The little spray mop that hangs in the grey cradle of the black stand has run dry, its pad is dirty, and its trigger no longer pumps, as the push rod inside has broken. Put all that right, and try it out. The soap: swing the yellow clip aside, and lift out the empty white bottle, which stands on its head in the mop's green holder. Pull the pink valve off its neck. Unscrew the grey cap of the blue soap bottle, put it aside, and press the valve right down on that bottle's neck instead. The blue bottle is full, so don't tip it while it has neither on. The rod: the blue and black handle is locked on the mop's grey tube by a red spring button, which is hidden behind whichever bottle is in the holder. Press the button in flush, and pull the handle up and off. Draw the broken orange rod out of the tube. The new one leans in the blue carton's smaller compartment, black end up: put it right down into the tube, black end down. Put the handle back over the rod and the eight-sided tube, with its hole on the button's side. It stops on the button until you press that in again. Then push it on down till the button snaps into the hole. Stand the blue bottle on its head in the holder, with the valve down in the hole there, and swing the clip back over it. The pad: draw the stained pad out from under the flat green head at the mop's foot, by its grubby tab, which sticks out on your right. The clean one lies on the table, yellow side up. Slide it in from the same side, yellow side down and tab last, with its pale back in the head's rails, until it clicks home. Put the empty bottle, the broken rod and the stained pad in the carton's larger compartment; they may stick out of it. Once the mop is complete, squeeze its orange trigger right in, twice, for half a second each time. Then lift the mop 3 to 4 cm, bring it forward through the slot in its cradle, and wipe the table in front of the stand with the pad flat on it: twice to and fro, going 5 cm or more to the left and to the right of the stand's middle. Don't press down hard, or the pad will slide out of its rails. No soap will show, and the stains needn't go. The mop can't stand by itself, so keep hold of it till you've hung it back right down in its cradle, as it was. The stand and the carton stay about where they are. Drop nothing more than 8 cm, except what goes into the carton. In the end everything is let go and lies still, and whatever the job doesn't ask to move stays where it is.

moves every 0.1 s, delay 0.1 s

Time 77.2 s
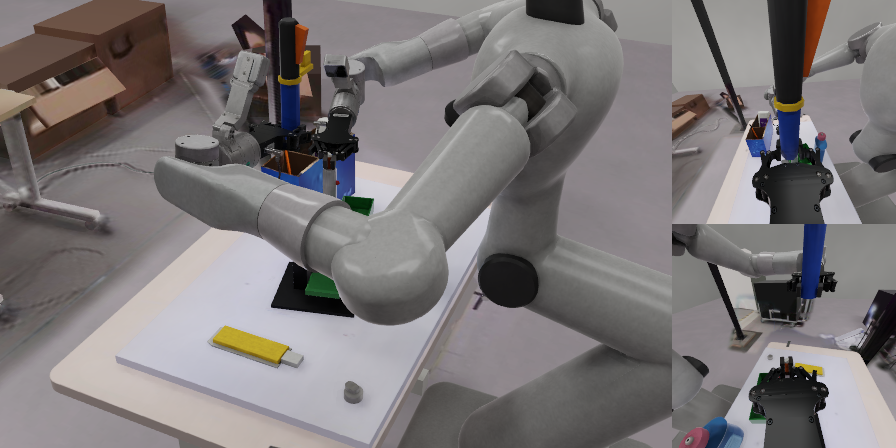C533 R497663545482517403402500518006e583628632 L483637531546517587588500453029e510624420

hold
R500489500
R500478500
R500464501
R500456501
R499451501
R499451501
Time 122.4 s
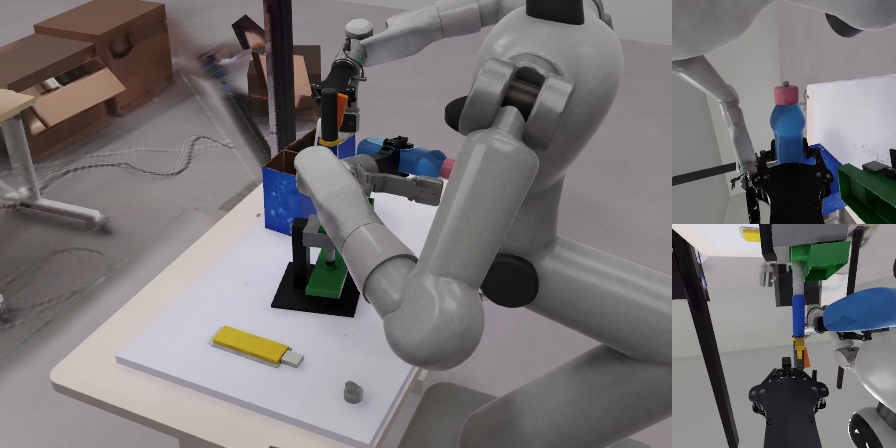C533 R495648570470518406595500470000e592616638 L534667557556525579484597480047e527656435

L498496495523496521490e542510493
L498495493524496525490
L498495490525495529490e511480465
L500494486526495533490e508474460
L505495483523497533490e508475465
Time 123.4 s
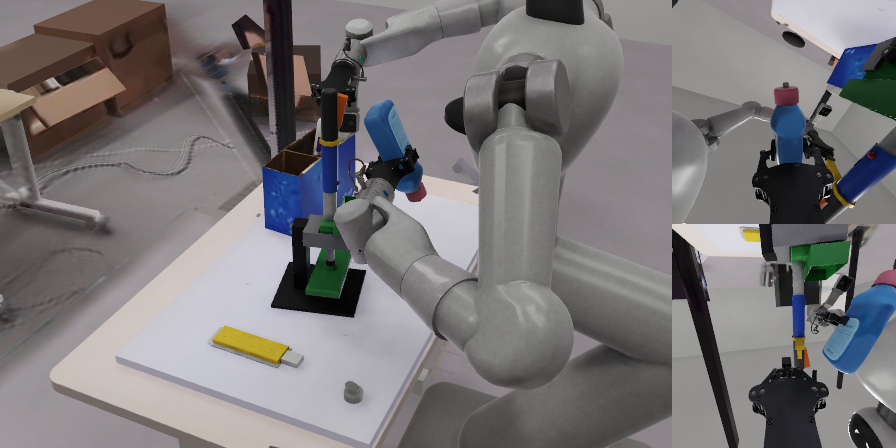C533 R495648570470518406595500470000e592616638 L528659549528500596411538526047e547649417

L489483484507494530490e491467476
L482490486503496522490
L476497488501497512490
L473502491500498506490
L474505494e482492499
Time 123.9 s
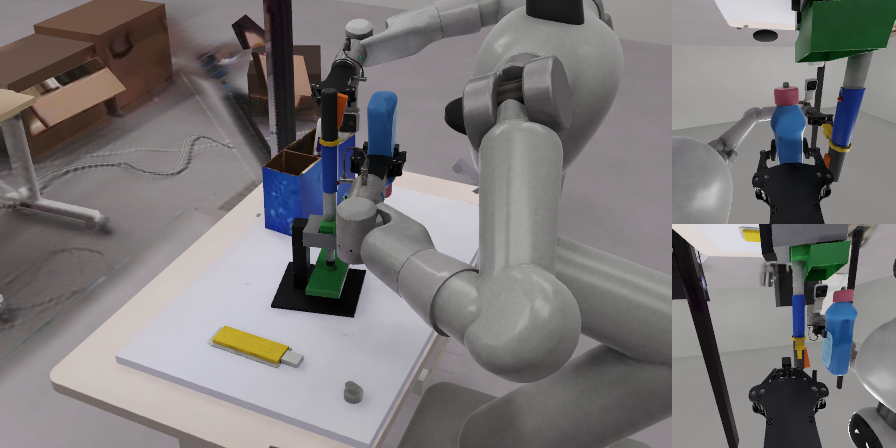C533 R495648570470518406595500470000e592616638 L520654543521500598402501521047e544640410

L484503497e485493499
L494503499
hold
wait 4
L494505501
L489510501500501500490
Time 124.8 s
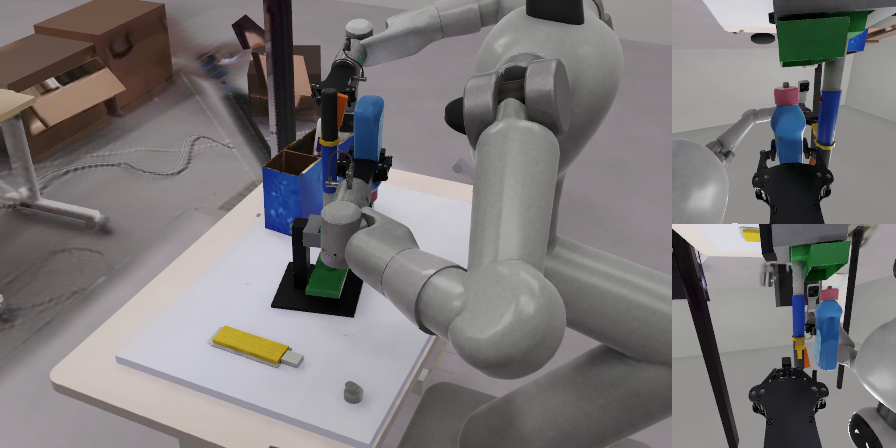C533 R495648570470518406595500470000e592616638 L514655542521501598402500521047e540638411

L488513502
L488513502500501500490e487503506
L493513502e487499504
L495514500
L497514500
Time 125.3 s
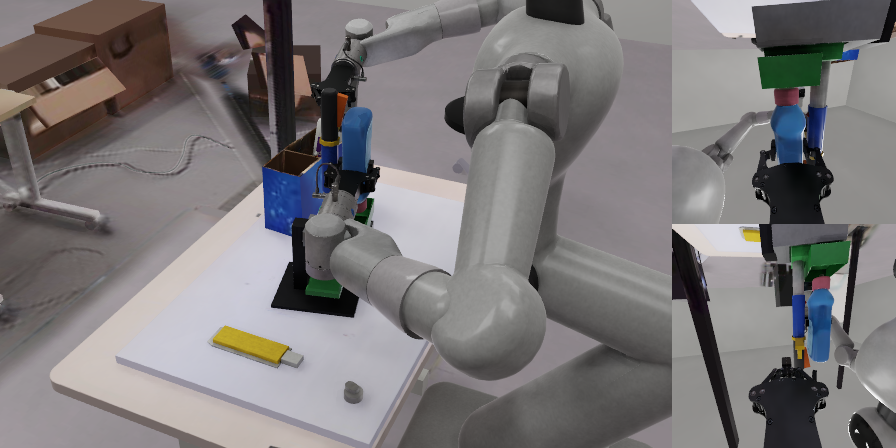C533 R495648570470518406595500470000e592616638 L510661543522501598402500522047e536641414

L498514501
L499508501e494499502
L500502500e494496499
hold
hold
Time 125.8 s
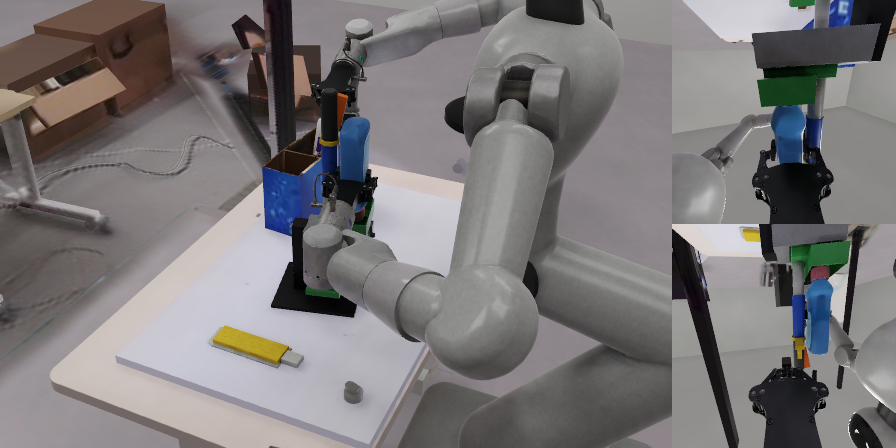C533 R495648570470518406595500470000e592616638 L509666543522501597403500522047e535642415

hold
L500503500
L500505500
L500506500
L500506500e493496500
L500506500e491495500
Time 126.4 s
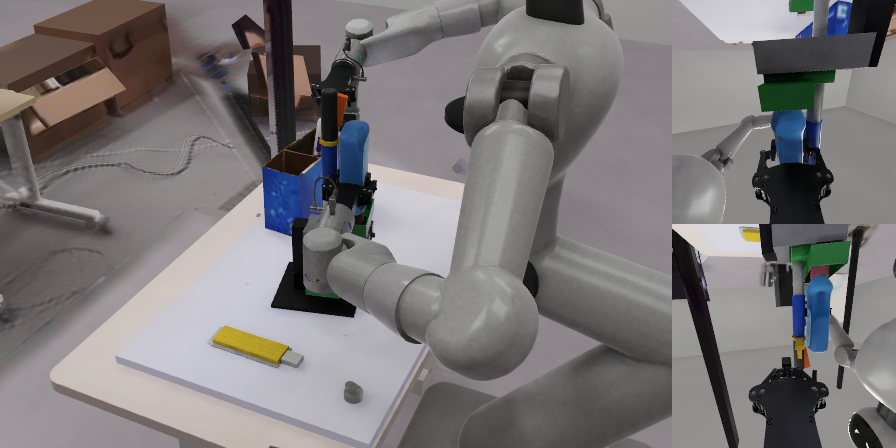C533 R495648570470518406595500470000e592616638 L509667543522500598402500522047e535642415

L500507499
L500506500
L500508500
L500509500
L500509499e492496500
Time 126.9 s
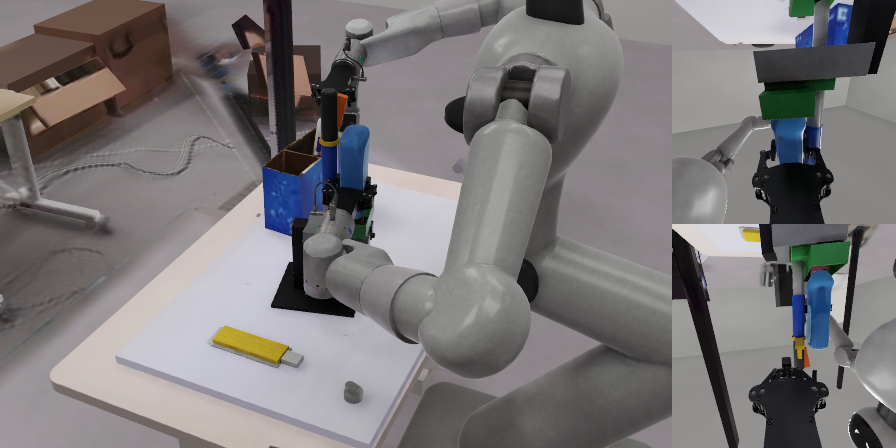C533 R495648570470518406595500470000e592616638 L509670543522500598402500522047e533642415

L500509499e491495500
L499507499
L499508499
L499509499
L500509500
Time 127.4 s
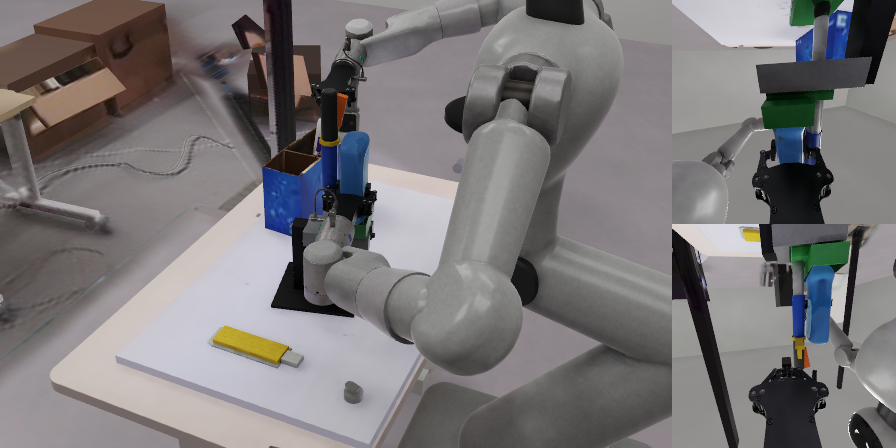C533 R495648570470518406595500470000e592616638 L509673543522500598402500522047e531641416

L500508500e493497501
L500508499e492496501
L499507499
L499505499
L499503499
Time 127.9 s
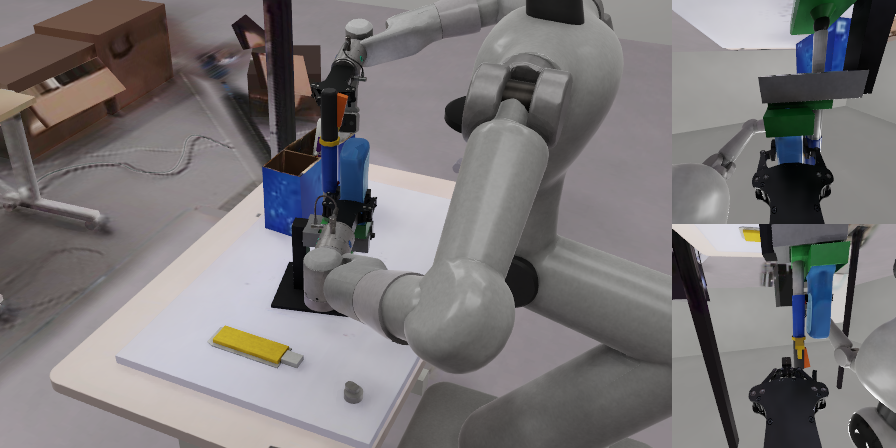C533 R495648570470518406595500470000e592616638 L509676543522500597403500522047e529641417

L500502499
L500502499
L500502499
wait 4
R498500490 L500501500499500500514
R495500481 L500501500499500500508
R495500475 L500501500499500500506
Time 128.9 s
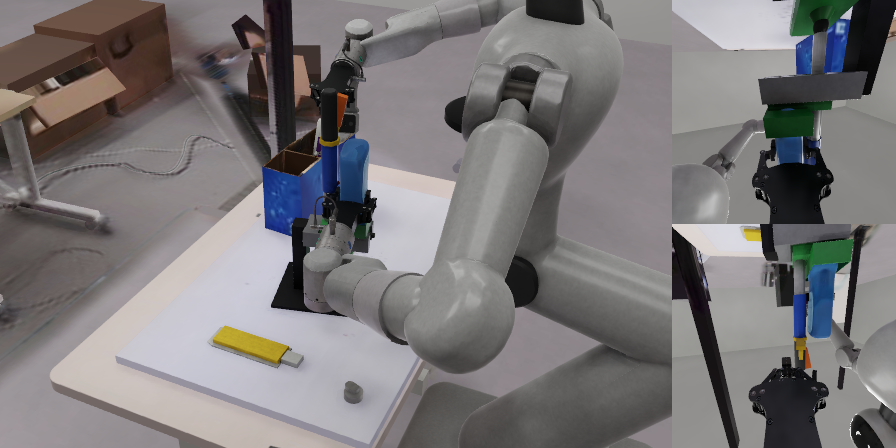C533 R494647568469518406595500469000e592616638 L509677543522501597403500522051e529641417

R496500474
R507500483 L500498501
R517501493 L500498501e492495500
R523502497 L500498501e491494500
R525503494 L501498501
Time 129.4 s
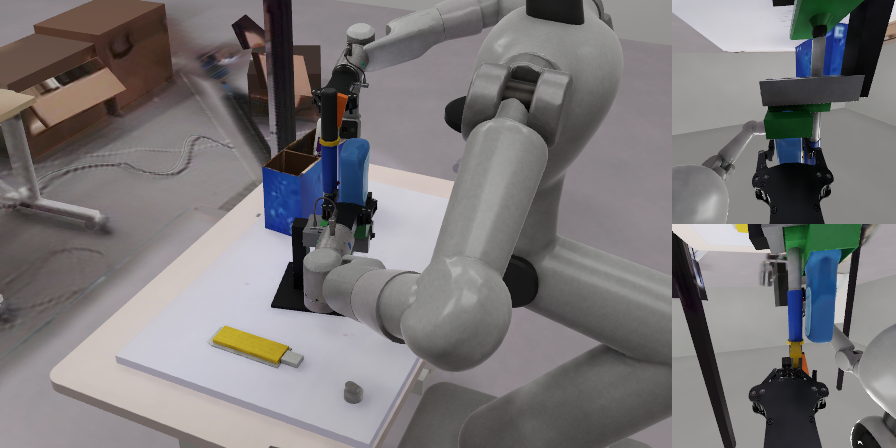C533 R497647560470518406595501470000e592617638 L509677543522502598402500522054e528640416

R525502488 L501498501
R523502484 L500498501
R519502481 L500498501
R516503480 L501498501
R513502480 L501498501
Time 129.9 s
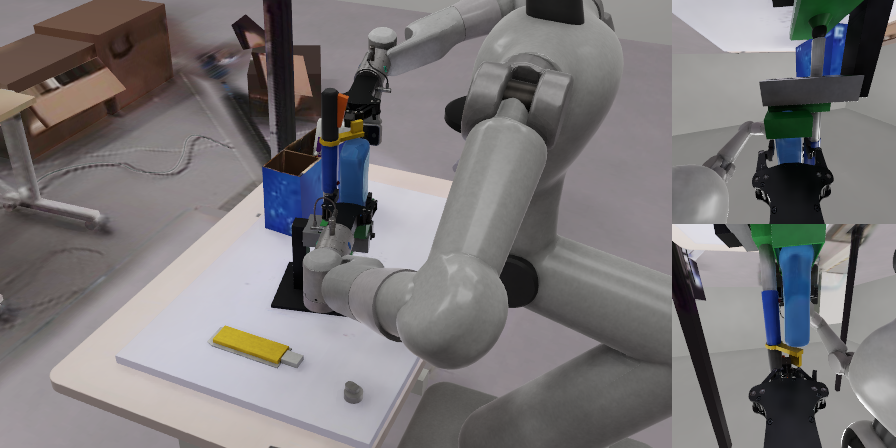C533 R506647553470518406595501469000e600615640 L509677543522502597402500522054e527639416

R512502481 L501498501e493496501
R508502486 L500498501e492495501
R505502490 L500498501
R503502495 L500498502
R502502497 L500498501
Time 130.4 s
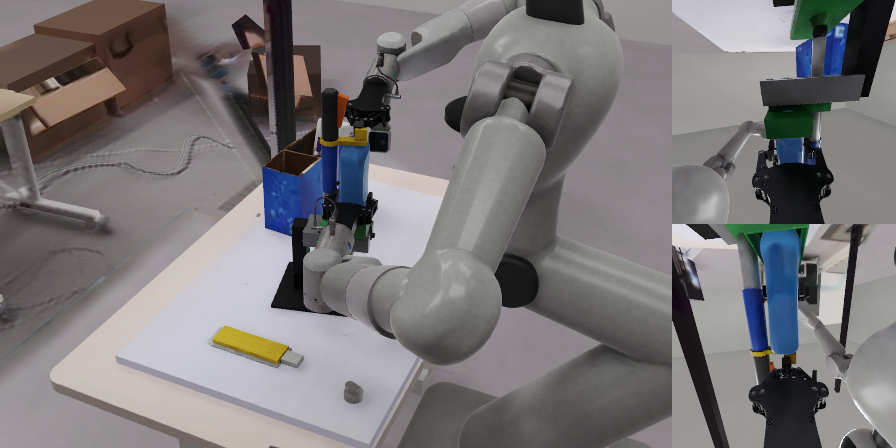C533 R510647546470518406595501469000e601616640 L509677543522502597403500522054e525638416

R501502498 L500498501
R501502499 L500498501
R501502499 L500498501
R501501499 L500498501
R501501499
R501501499
R501501499
R501501499
R501501499
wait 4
R500500512 L498500488497501501500
R501499524 L495500476493501502500
R497500538499504494514 L491503464491498499500
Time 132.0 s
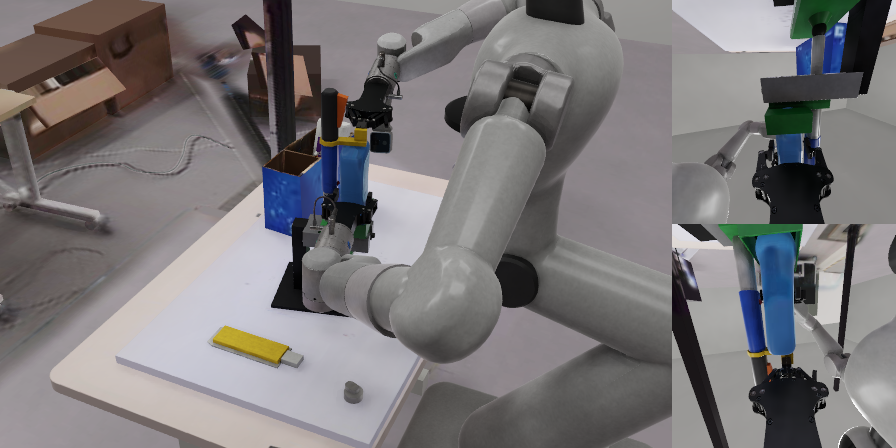C533 R511647548471518406596500471000e602615640 L508676540523504597403500523054e525635415

R495499544498508488507 L490504460492496495500
R493505537497514481508 L489508468499491486500
R493509528496517476500 L488510478506486478500
R495516520495517474508 L490515482509485473500
R494520519495518474507 L490516482509485473500
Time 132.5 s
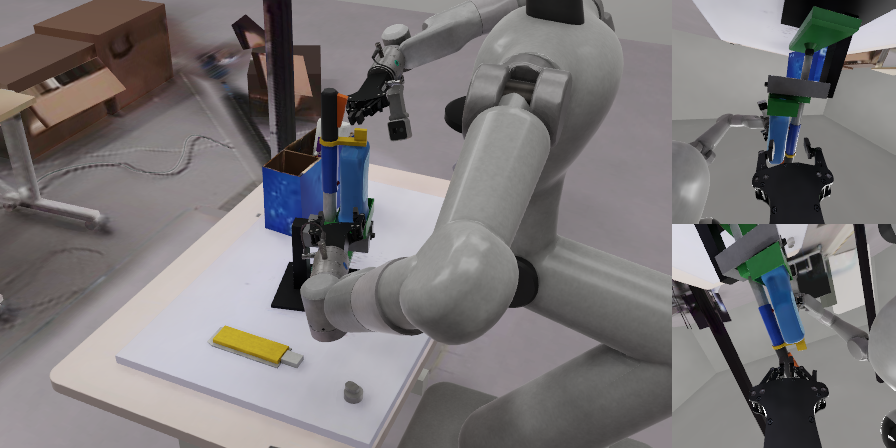C533 R509650564459522411583468454010e610612641 L501678526508501600403524508054e527626409

R495526516494517473511 L489515483509485473500
R495529514494517473507 L489515483509485473500
R495534511494517473511 L488515484509485472500
R496536509494517473507 L488515484508485472500
R497537506494516473511 L488514485508485473505
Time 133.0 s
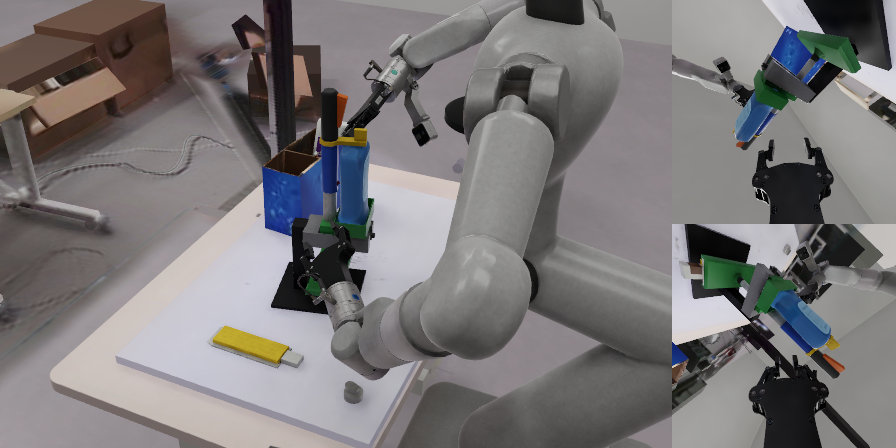C533 R506664571447536423539430440025e613612640 L493684518476488596428568490054e533631409

R497537504493516473507 L488512485509486473505
R497534503493516473510 L488511486510486472505
R498532502493515473507 L488512487509486472500
R498527502493515474510 L488512488509486472500
R499525502493515473506e491511498 L487513488509486473500
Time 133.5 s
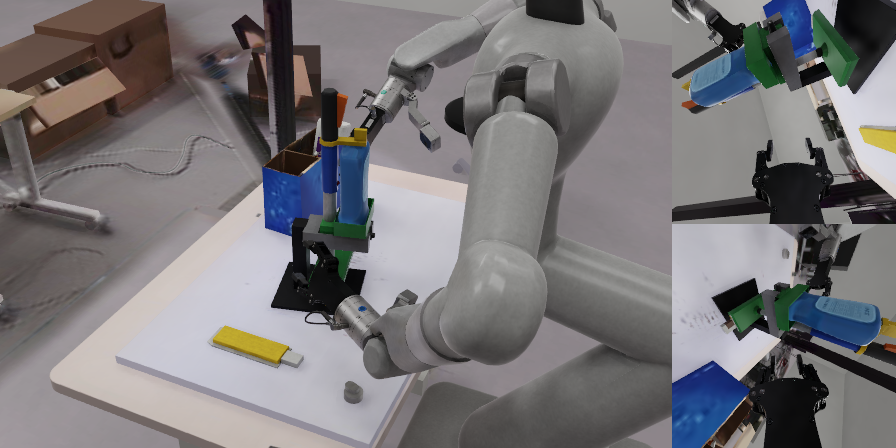C533 R504682573447552433482416448039e609615640 L485691510445495584474596489060e537632408

R499522503493516473506e490510498 L487514489509486473500
R499520502492516474500 L487514490509485472500
R499520503493515474500 L487514491509485473500
R498520504493515474500 L488515491509486473500
R497522504493516474500 L488516492509486473505
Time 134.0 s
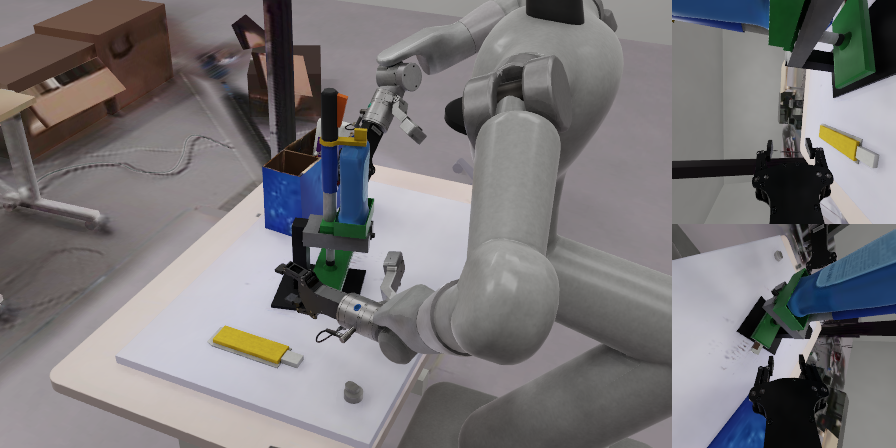C533 R505694574459566438431432473046e603619639 L477699504427517566527596504060e540632407

R497525505494516473500 L488516493509486474505
R496528505494515473500 L489517495509485474500
R495529504494516473500 L490518496510484474500
R495532504494516474500 L492519499510484474500
R497534503494515474500 L493520500509483475500
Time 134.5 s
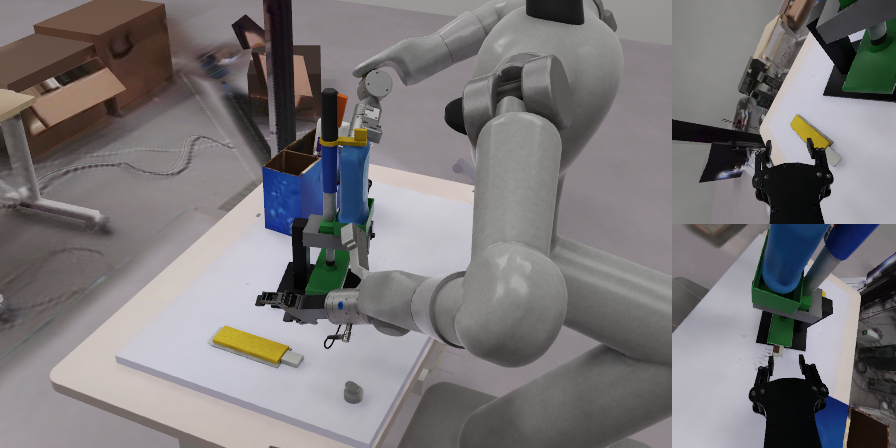C533 R504707577476574438404473505046e591624636 L473710501427547550565569531064e541633407

R497529503496512479500 L493517502507482476500e512523511
R497522502497508485500e485516487 L494516503507481476500
R498511501498504493500e494511493 L495511504506480476500
R499504499 L496509504504480476500
L494504506503479477500
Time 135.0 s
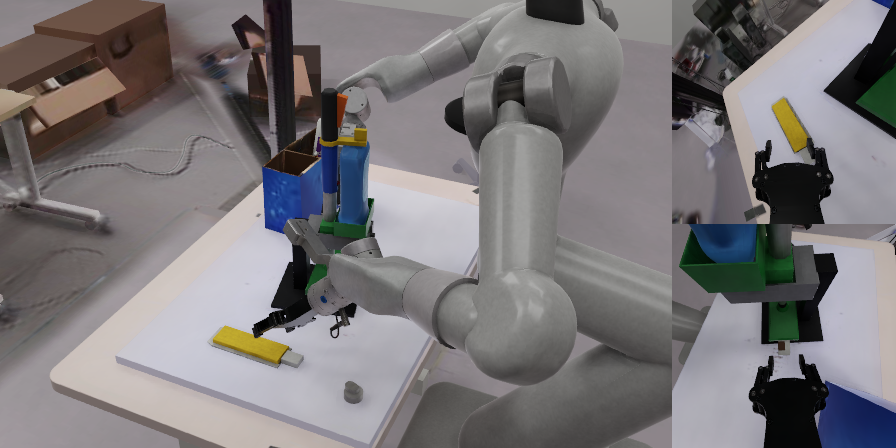C533 R503718578487575435402500520046e583631631 L472721501442575532573530561064e546645415

R498499501 L493502505501478477500
R498499501 L492499504501477478500
R498499501 L492497505501477479500
R498499501 L494498504501482484500
R498499501 L494499498498486486500e467499511
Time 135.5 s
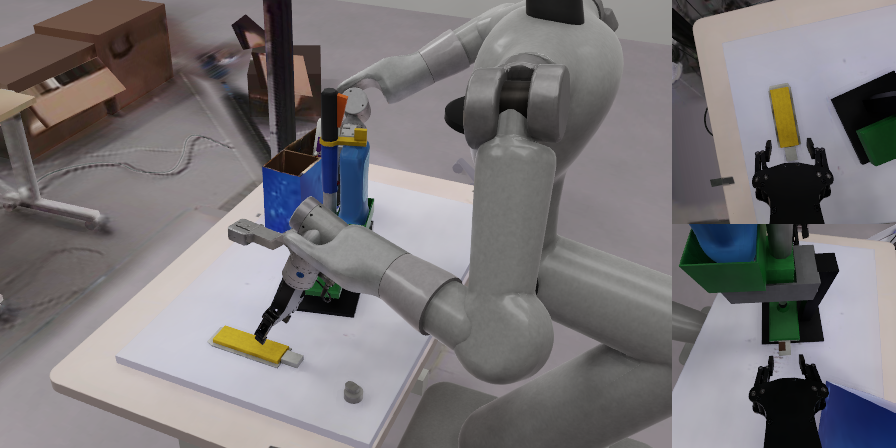C533 R504718577487575435402500520046e583631631 L472722503468593517553503585064e546662434

L495499498498492492500e478498506
L493499497499497499500
L498501497
L499501497
L500501498
